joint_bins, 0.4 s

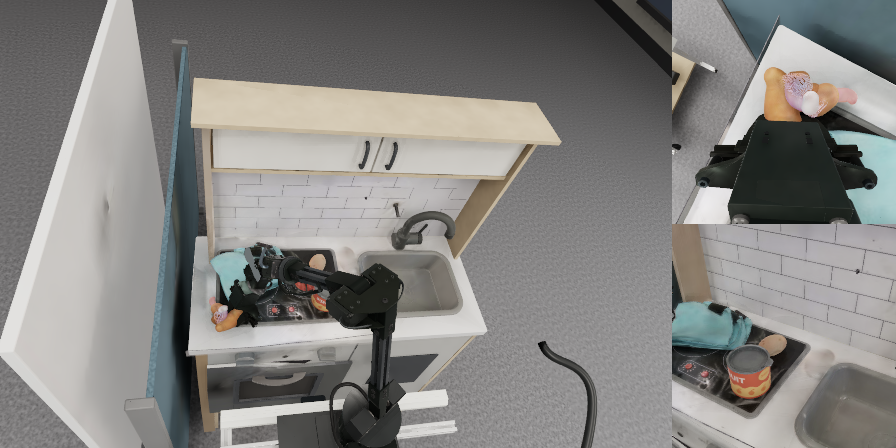R joints 31 17 24 31 49 -104, 239 212 39, -14 35 -93, 91 41 1, 23. Camera -190 257 889, 59 -26 -76, -19 -96 19

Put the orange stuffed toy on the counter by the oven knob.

128 129 127 129 125 126 0
